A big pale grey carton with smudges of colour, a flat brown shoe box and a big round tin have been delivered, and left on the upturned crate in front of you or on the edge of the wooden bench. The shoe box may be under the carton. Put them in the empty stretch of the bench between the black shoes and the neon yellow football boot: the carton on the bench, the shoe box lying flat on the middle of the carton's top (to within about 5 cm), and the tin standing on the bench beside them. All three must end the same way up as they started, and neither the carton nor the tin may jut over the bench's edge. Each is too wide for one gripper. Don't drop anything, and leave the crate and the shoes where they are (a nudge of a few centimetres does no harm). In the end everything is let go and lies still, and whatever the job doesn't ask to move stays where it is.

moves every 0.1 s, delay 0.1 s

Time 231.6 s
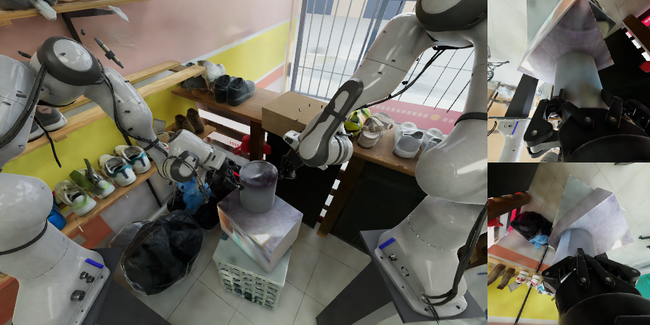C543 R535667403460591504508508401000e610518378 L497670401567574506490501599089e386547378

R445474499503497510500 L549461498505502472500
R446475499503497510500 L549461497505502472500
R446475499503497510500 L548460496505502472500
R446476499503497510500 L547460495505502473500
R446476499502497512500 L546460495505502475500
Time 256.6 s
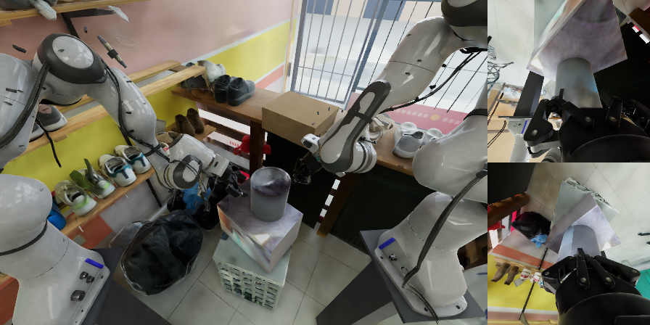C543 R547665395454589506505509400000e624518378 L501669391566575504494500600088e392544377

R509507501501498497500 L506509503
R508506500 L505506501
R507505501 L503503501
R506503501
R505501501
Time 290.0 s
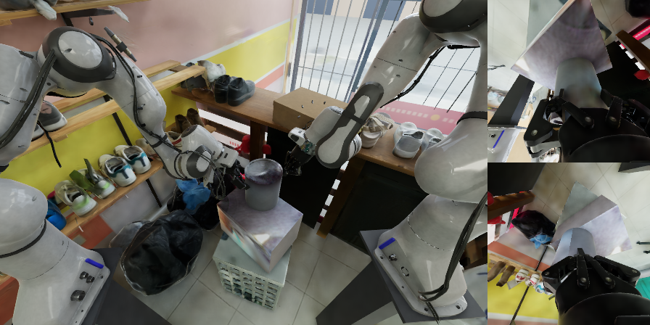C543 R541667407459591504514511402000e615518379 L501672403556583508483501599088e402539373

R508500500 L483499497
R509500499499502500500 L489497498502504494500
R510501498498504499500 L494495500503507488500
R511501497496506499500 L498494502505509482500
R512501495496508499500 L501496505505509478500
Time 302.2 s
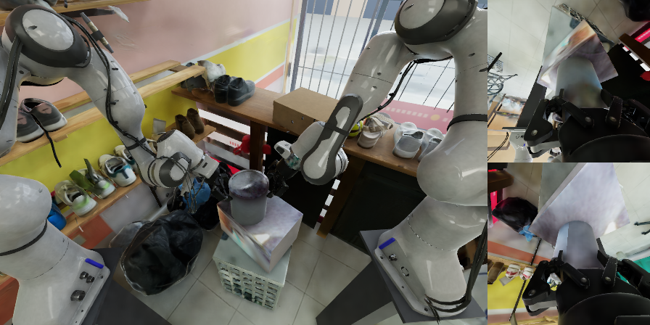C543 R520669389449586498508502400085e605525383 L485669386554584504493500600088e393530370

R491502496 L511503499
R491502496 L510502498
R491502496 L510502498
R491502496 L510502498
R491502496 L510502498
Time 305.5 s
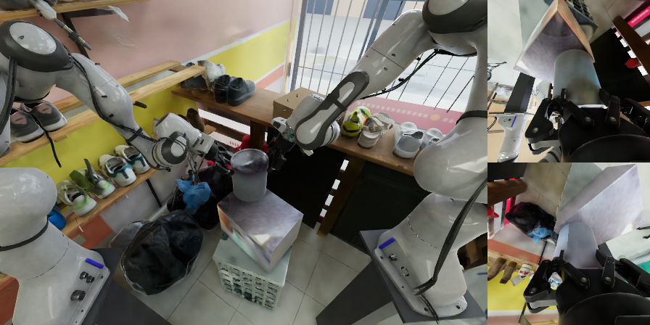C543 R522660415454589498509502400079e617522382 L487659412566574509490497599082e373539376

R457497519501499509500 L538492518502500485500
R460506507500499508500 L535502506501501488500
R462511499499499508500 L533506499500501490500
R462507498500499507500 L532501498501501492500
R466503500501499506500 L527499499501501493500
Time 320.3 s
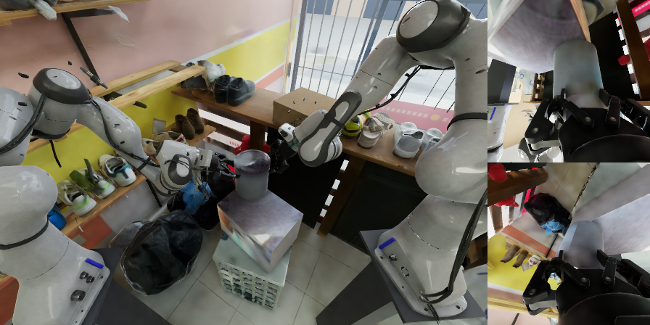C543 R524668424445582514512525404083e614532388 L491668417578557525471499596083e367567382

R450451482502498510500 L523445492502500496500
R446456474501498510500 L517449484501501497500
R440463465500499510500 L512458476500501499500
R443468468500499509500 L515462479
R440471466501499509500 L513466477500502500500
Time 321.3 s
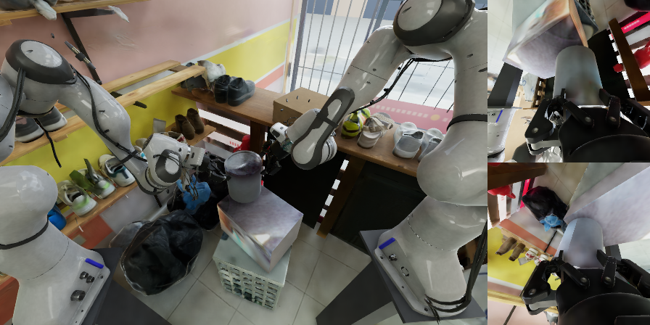C543 R514661415444582515513526404083e605526384 L480662408570567524469498595083e368548378

R439470471502500510500 L513467484
R437469470502500510500 L512468484502502501500
R436468470502500510500 L512468484502502501500
R439469470502499510500 L515469484501501502500
R500500500500500500500 L500500500500500500500
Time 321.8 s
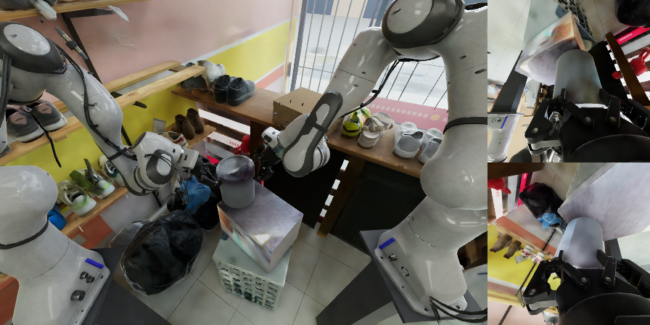C543 R506662408444582515513526404083e597525381 L473662400564573522470498595083e369540375

R500500500500500500500 L500500500500500500500
R503499505 L504499505
R500498502 L504500502
R499498501 L504500500
L504501498
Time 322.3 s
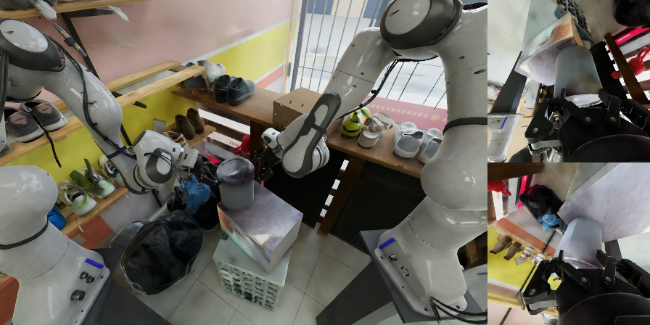C543 R507662409445582515512526404083e596525381 L473661401564574523470497595082e369538375

L502502497
R503500500 L501502497
R503500500 L501502497
R510502502499499500506 L494504496499500500506
R516504503499499500506 L487505494499500500506
R516503503499500500505 L487505495499500500505
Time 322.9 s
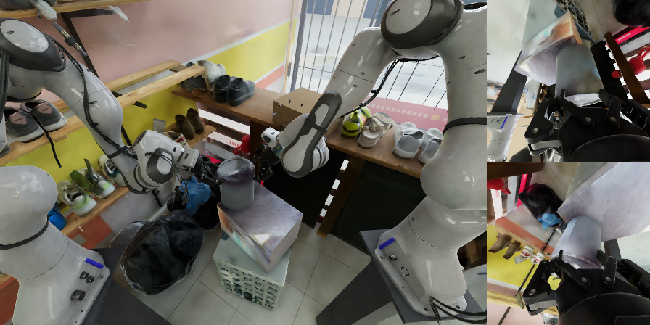C543 R507662408445582515513526404086e596525381 L473661401564574522470497595086e370538375

R512507502 L488510495498500501500
R507510499 L491513496497501502500
R503512498 L493515497497501502500
R502513499499500500500 L495514499497501503500
R501513501 L497514501498500503500
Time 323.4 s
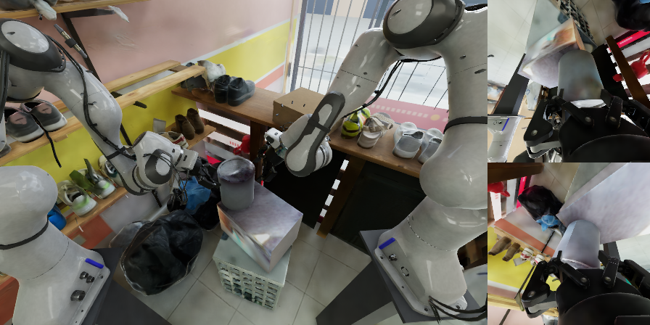C543 R510664408445583514513524404089e598526382 L471664399563576520471499596088e370538375

R501513503 L498514501498500503500
R500514504 L498515501498500503500
R500514505500501500500 L498515501498500503500
R500512506 L497512502
R500510506 L497509503
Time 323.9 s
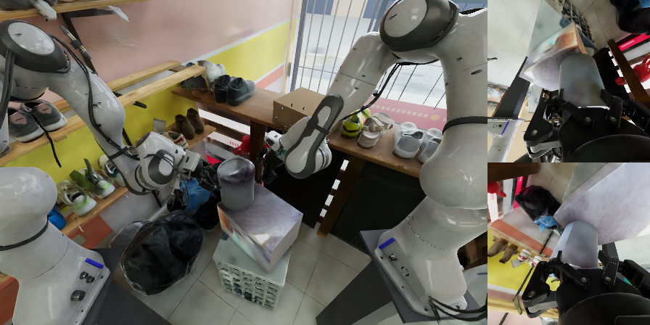C543 R510666407445583512513523404089e598528383 L471667399561578517472501596088e372538375

R500508506 L497506503
R501507506 L496505502
R501506505 L496505502
R500504503 L496505502
R499502502 L496505501
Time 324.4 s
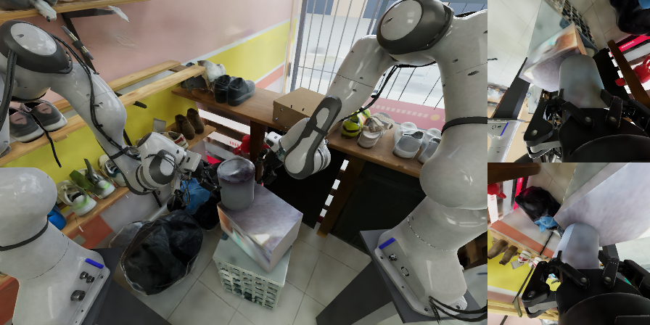C543 R510668408446583512513523404089e598530384 L471668399560578517472501596088e372539375

L498503501
L499502500
hold
hold
hold
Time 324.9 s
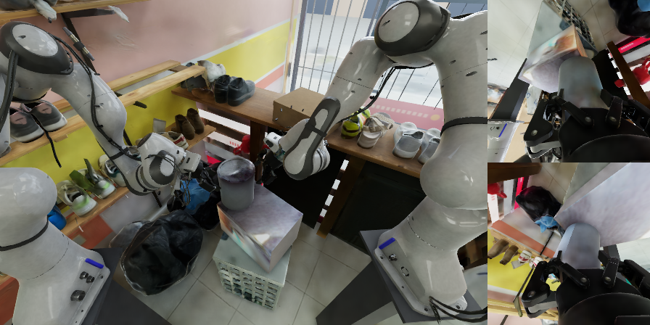C543 R509669409445583513513523404089e597531385 L470669399560579517471501596088e372539376

hold
hold
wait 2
R499500498501501499500 L500499501501500500500
R498500496 L501499502501499501500
R493500495 L505499503
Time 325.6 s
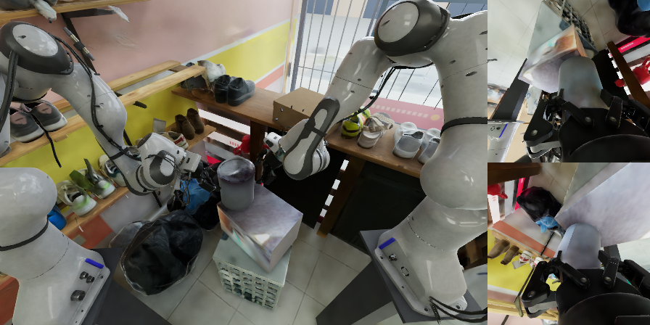C543 R509669409446583514512524404089e597531385 L470669399559579517472501596088e373539376

R491499496 L508498504
R491499498 L509498505
R492498500 L507498504
R489498499 L507498504
R487497498 L510497504
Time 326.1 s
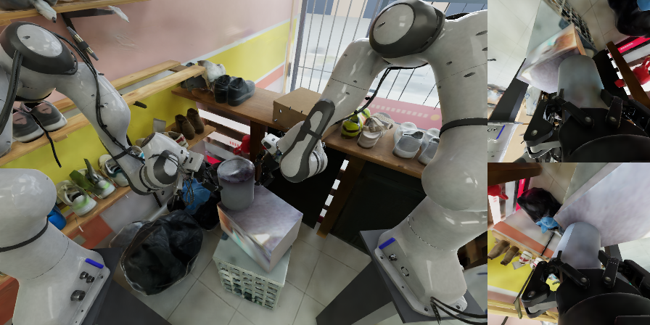C543 R508670408447583515511524404089e593531384 L472670400559579517471501596088e375539376

R484497497 L512497504
R484497497 L512496503
R485496496 L512496502
R486496495 L511495500
R486496495 L511495500
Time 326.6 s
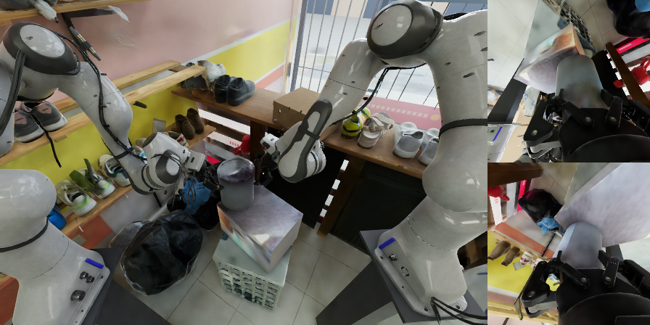C543 R507670409447583516510525404089e592531383 L473670401558580518470500595088e377539376

R486496495 L511495499
R486496495 L511495499
R486496495 L511495499
R486496495 L510495499
R486496495 L510495499
R486496494 L510494499
R486496494 L510494499
R486496494 L510495499
R486496494 L510494499
R486496494 L510494499
R481489494500497503500 L517488501502501497500
R476483494500497505500 L523481503503502495500
R470475494501496507494 L529473506504502493494
R463467495502496508494 L534465509505502492494
R461461496503496509495 L536460509506502492495
R459457493503496509500 L538455508505503491500
R458450492503496508500 L537449507505502492500
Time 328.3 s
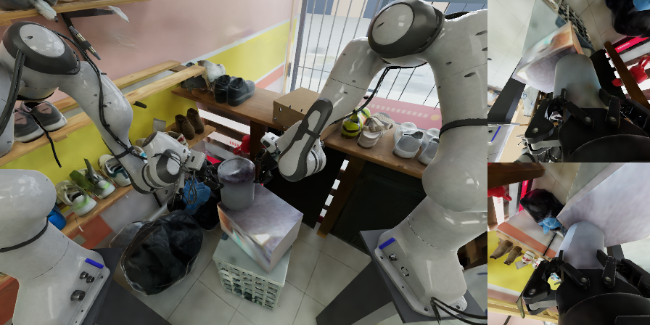C543 R507669410447583517510526404083e592530383 L473670403558579520469499595083e377539376

R458443491503497506500 L537442505505502492500
R455444480502497505500 L533443495504502493500
R454450477501497505500 L533449492503502494500
R452454468501497504500 L530453483502502495500
R453460460501498504500 L532458475501502497500
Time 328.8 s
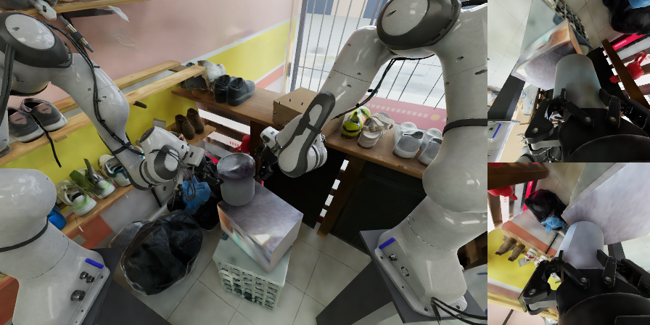C543 R507663411448583519510529405083e592525379 L473664404558579522469496595083e376534374

R455463454501498503500 L534461469501502497500
R462466453501498503500 L542462467501502498500
R500500500500500500500 L500500500500500500500
R500500500500500500500 L500500500
R495497512 L496498511
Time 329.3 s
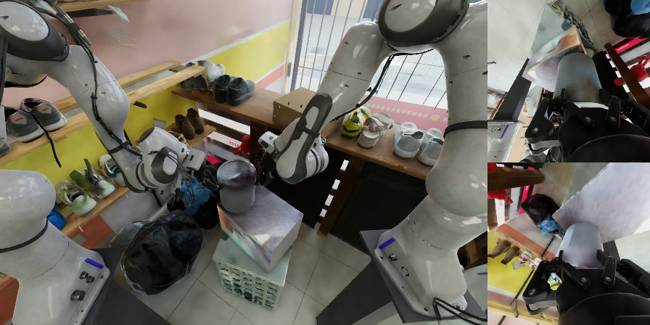C543 R508663403452586518511526404083e588521374 L473662395555582519471497596082e381529370

R494497508 L499496507
R495498505 L497498504
R495499504 L497498502
R495499504 L496499501
R496499504 L496499501
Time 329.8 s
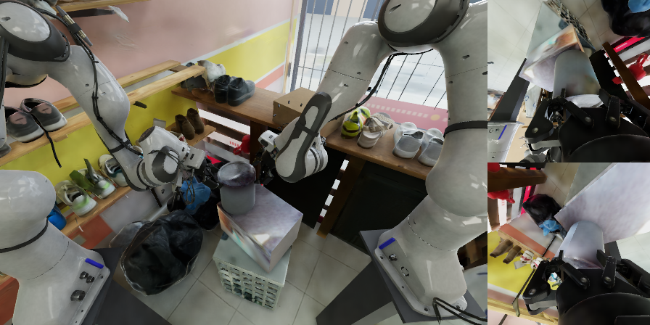C543 R508662404452586519511527404083e588521374 L474662397555581520471496596082e381529371

R495499504 L496499501
R502500505499500501506 L489501499498499499506
R509502507499500501506 L483502497498499499506
R510502506499501501505 L483503497499499499505
R511508503498501501500 L487508494498500500500
R508512500497500501500 L492511494497500501500
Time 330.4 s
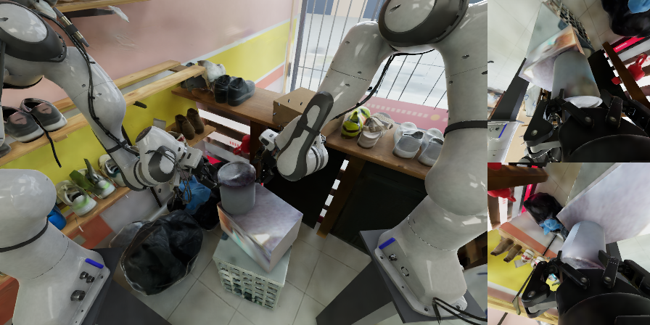C543 R508662406451585519512528405089e589521375 L471662398556580520470497595088e378529371

R506514497496500501500 L495513494497500501500
R505514496496500501500 L497514495497500501500
R505514496496500501500 L498514497497500502500
R505513496497500501500 L499514498497501502500
R505512496497500501500 L499514499498501502500
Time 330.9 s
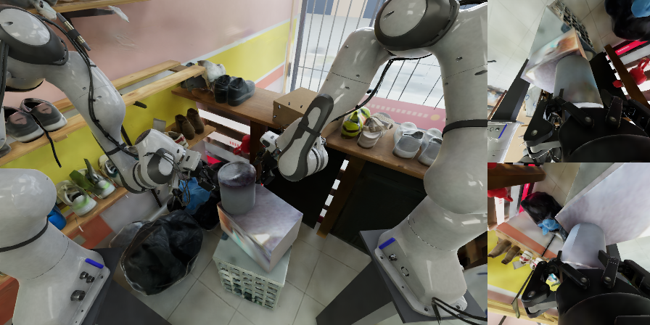C543 R509666407450585517512526404089e590525378 L470665396556581518470500595088e377532372

R505510496 L499512499
R505507496 L499510499
R506505497 L499508499
R506503497 L499506500
R506502497 L499505500
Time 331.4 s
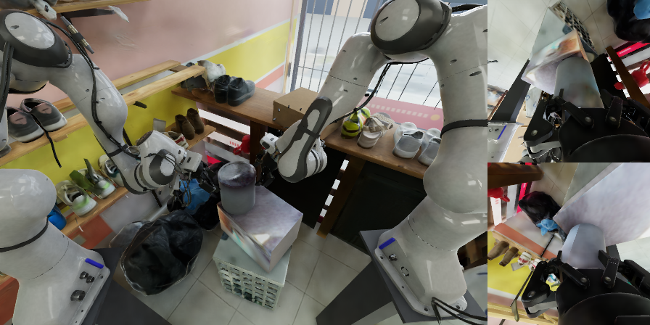C543 R508668406450585516512525404089e591527380 L470667396556581516470502595088e377533373

R506502497 L498505500
R506502496 L499504500
R507502496 L499503500
R506501496
R505500497
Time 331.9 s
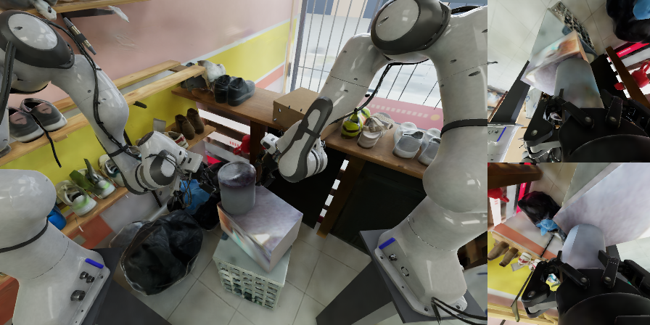C543 R509669406450585515512524404089e591528381 L470668396555582516470501595088e378534373

R503499497
R501498498
R500498499
hold
hold
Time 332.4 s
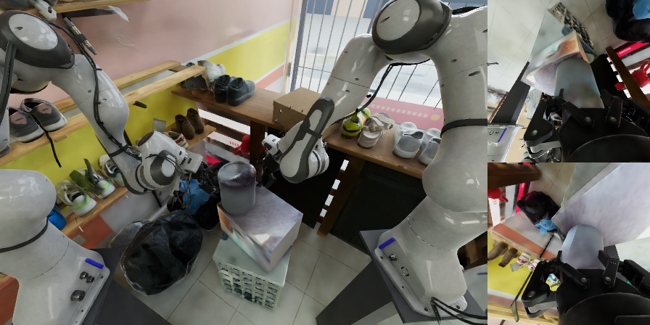C543 R510669405449585515512524404089e592528381 L470669396555582516471501596088e378534373

hold
hold
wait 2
R500499499 L504499499
R499499498500500498500 L507500499
R495500497 L511500501
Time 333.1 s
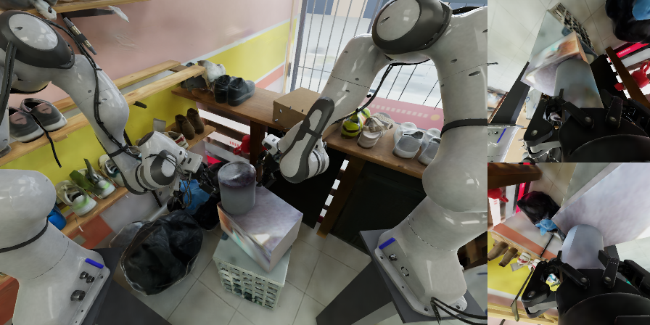C543 R510669405449585515512524404089e592528381 L470669396554582516470501596088e379534373

R491500497 L513500502
R490501497 L513500503
R491501499 L510500503
R491502501 L509500503
R489502502 L509500503
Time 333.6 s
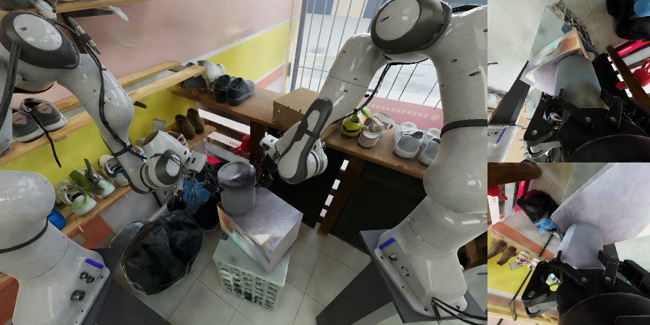C543 R508668404449585515513524404089e590527380 L473669397554582516471500596088e381534373

R486502501 L510501503
R487502501 L508501503
R487502500 L507500503
R487502499 L507500503e508499499
R487501499 L507500503e508499499
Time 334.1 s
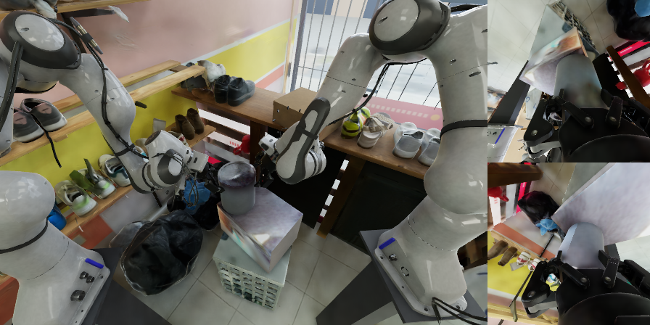C543 R508668405450585516512525404089e589527379 L474669397554583516471501596088e383534373

R487501498 L507499503
R487501498 L507498502
R487501498 L507496502
R487501498 L507496502
R487501498 L507496502
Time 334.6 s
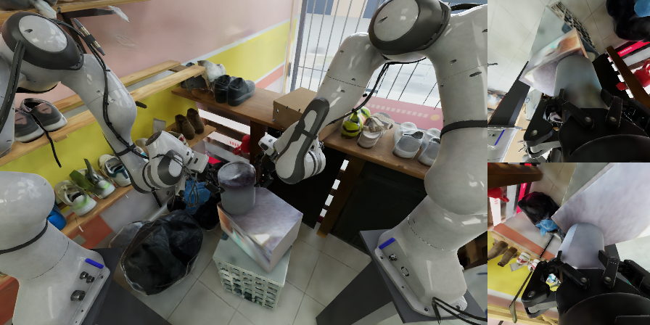C543 R508668405451586516512525404089e589527379 L474670397554583516471500596088e384534373

R487501498 L507496502
R487501498 L507495502
R487501498 L507495502
R487501498 L507495502
R487501498 L507495502
R481495497499499502500 L514488505501500497500
R474489496500498505500 L520481507502500495500
R467480497501498506494 L527473510503500494494
R459472497502498508494 L534465513505500492494
R457465499503498509494 L536459515505500492494
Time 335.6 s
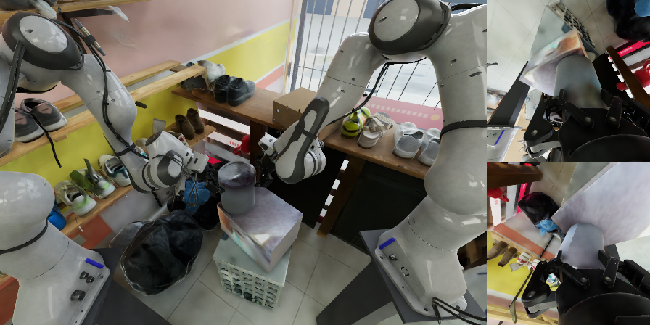C543 R508668405451586516512525404089e589527379 L474670397554583516471501596088e384534373

R500500500500500500500 L500500500500500500500
R500500500 L500500500
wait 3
R502501500 L498499498
R505502500 L495498497
R507503501 L493497497
R510504501499501501500 L490496496
R510504501 L490496496
R509504501 L490496496
R507504500 L490496496
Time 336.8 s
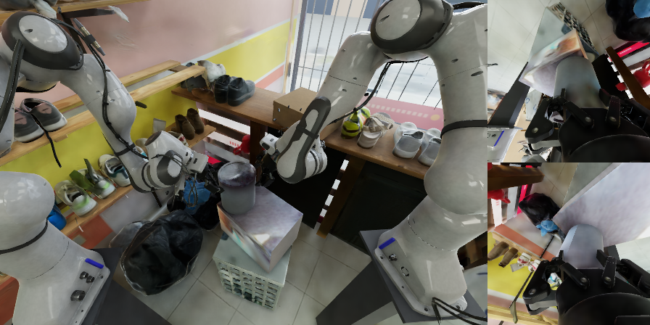C543 R509668405451586516512525404083e589526379 L474670397553583516471500596082e383534373

R505503499 L490496496
R504503499 L491496496
R504503499 L494496497
R504503499 L497496498
R503502500 L500497499
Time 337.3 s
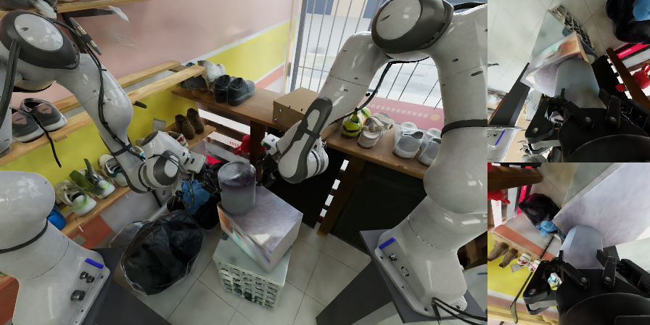C543 R510669405451586516512525404083e590526379 L471670396553583515471501596082e382533373

R501502500 L501498500
hold
hold
hold
hold
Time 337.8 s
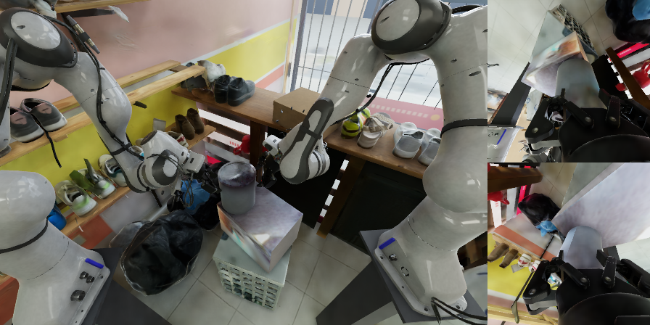C543 R511669405450585516511524404083e591527381 L471669396553583515471501596082e381532373

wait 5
R498499501 L502502501
R497499501 L504502502
R493499501 L508502503
R490499500 L511502504
R488500498 L513502505
R489501498 L511503504
R490502498 L511504504
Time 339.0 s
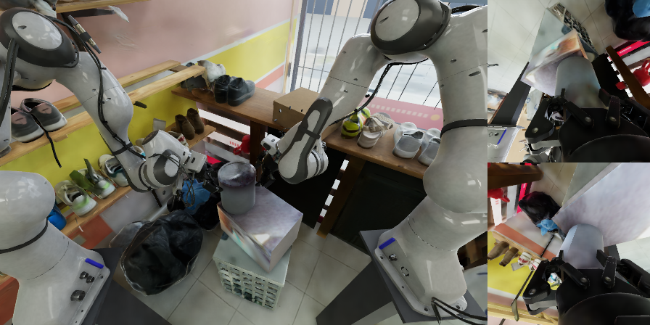C543 R509669405450585516512525404083e591527380 L472668396554583516472500596082e382532372

R490503499 L510505504
R488503499 L513505505
R488503499 L513504504
R488502499 L513504503
R488502499 L512504502
